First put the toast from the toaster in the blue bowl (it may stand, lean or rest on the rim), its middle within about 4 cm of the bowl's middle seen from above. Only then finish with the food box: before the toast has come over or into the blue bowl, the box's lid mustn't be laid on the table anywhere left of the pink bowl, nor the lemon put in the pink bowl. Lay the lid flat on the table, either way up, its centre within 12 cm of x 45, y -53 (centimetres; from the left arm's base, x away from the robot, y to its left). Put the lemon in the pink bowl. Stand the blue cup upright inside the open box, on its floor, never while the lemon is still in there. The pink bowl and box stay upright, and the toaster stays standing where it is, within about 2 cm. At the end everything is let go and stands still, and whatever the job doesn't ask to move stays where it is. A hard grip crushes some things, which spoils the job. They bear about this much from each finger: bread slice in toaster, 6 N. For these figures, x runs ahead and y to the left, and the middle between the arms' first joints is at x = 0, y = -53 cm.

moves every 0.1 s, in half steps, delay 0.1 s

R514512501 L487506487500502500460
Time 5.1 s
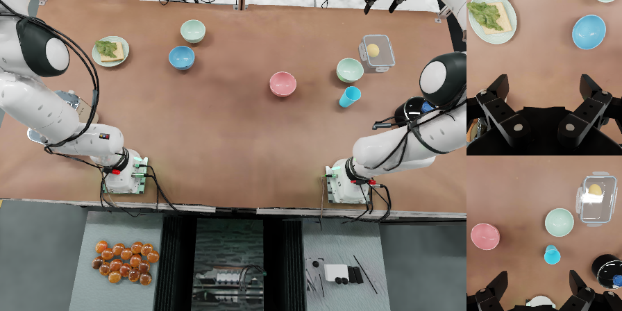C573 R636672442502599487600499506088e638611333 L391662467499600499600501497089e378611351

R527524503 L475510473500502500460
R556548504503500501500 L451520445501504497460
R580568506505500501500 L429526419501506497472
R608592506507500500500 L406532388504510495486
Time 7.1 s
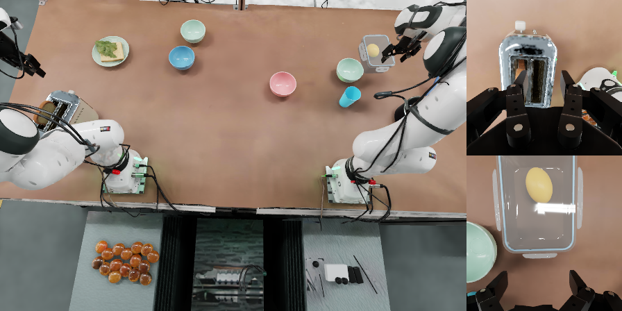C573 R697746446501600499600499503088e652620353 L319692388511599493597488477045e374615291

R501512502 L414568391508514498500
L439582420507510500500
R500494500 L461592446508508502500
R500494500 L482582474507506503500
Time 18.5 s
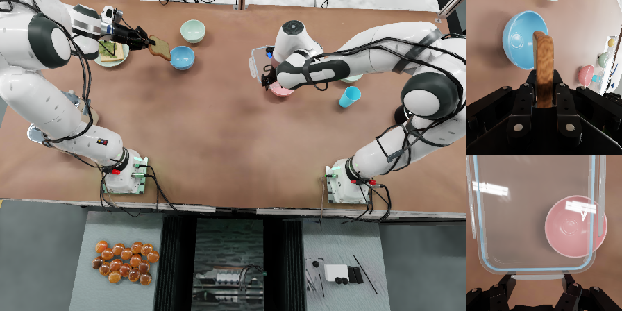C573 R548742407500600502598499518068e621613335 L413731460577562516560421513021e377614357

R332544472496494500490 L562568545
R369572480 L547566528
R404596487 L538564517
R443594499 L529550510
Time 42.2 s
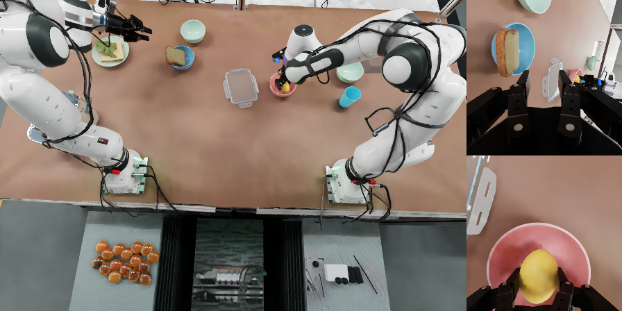C573 R568766426500600498583501556054e623622356 L409721464579559518557419513039e375613355

R488510523504506500490
R488512523504506500490
R488512519504504500490
R491510512
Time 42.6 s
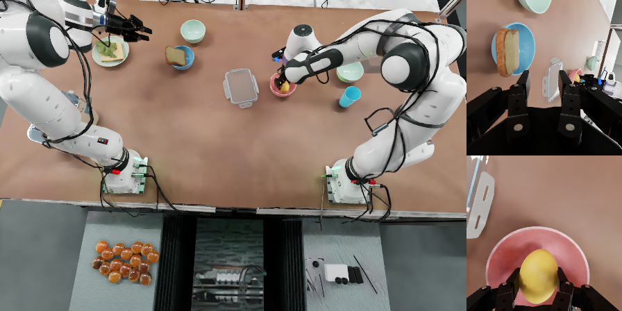C573 R568766427500600499584500555053e622623357 L409721464579559518557419513039e375613355

R495506508
hold
hold
R502496499
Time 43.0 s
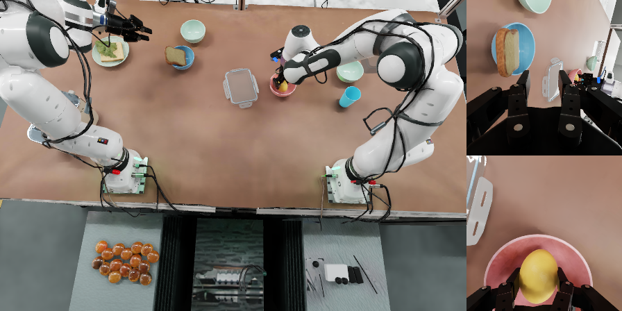C573 R567768429500600500584500554053e621624358 L409721464579559518557419513039e375613355

R502496496
R502496496
R502496496
R502496496
R502496496
R502496496
R502496496
R502496496500500500522
R502496496500500500522
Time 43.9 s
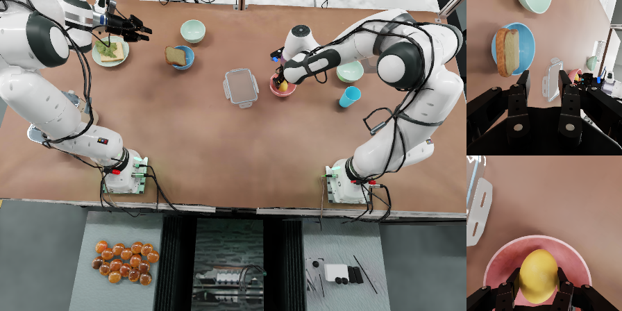C573 R567768429500600500584500554053e621624358 L409721464579559518557419513039e375613355

R502496496500500500522
R502496496500500500514
R502496496
R502496496
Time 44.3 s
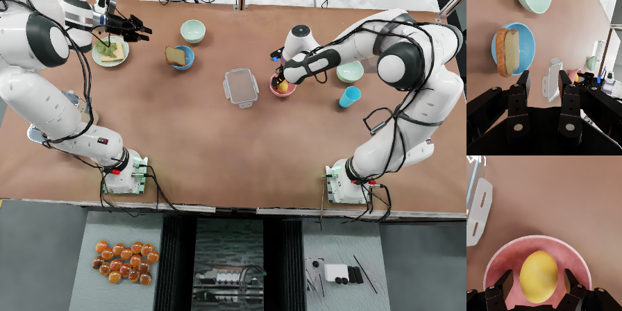C573 R567768429500600500584500554075e621624358 L409721464579559518557419513039e375613355

R502498496
R502498496
R502500496
hold
hold
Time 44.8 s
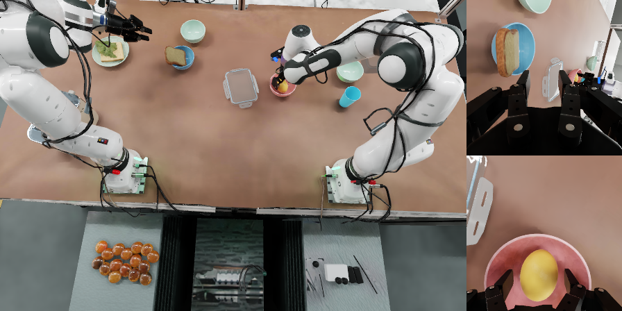C573 R567767428500600500584500554075e621624358 L409721464579559518557419513039e375613355

R500482500
R500464500
R500428500
R501400497
R523374488
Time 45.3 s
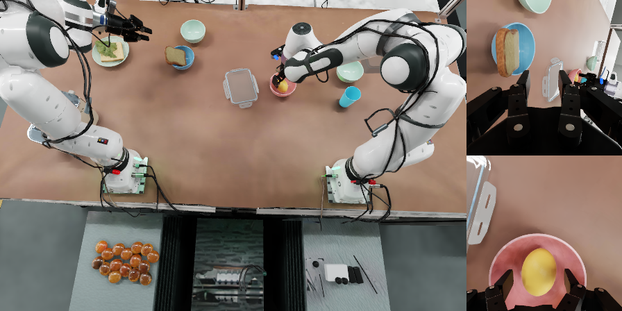C573 R567763429501600501584499554075e622622354 L409721464579559518557419513039e375613355

R544358481
R591390465499498498500
R628426449501498497500
R652464438502496496500
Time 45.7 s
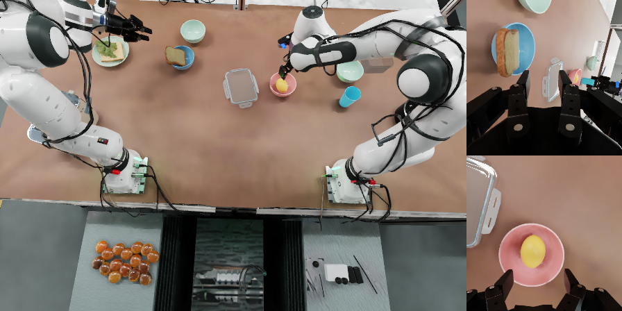C573 R574744428502600502585497553075e626615341 L409721464579559518557419513039e375613355

R662486432502496496500
R662492436503496498500
R658492441504496500500
R655488443506496499500
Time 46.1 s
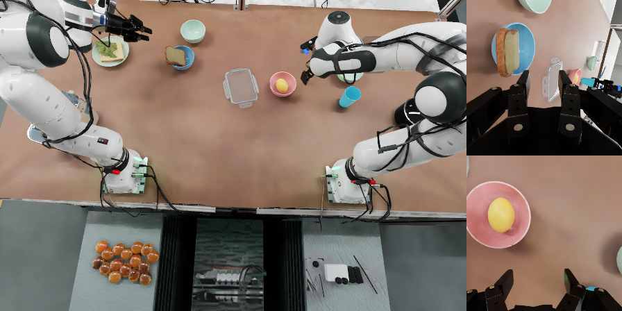C573 R599743418508600502585493553075e631610325 L409721464579559518557419513039e375613355

R652486447507496500500
R649484449509496499500
R648482452509496499500
R632484459508494498500
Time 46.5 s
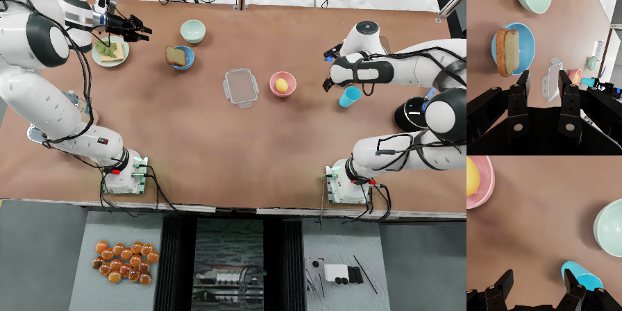C573 R624743410510599503585490552075e634609312 L409721464579559518557419513039e375613355

R618486467508494498500
R578500482508494498500
R547512493506492499500
R521510504504492500500
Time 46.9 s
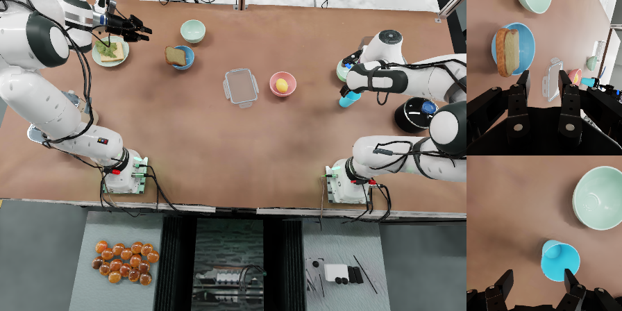C573 R640743403512599505585487551075e636609303 L409721464579559518557419513039e375613355

R509504511503492501500
R505496516503492501500
R505494520503494501500
R505492520503494501500
